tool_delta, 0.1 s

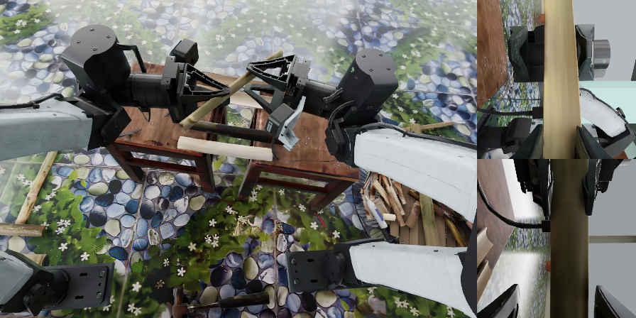R 47 342 304, -95 2 32, -1 -100 3, 52. L -9 335 263, 100 0 -3, 0 -100 2, 23. Camera 714, 5 92 39, 100 -6 0

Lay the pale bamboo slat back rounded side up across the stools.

R498501501499498499501 L500500500500500500489
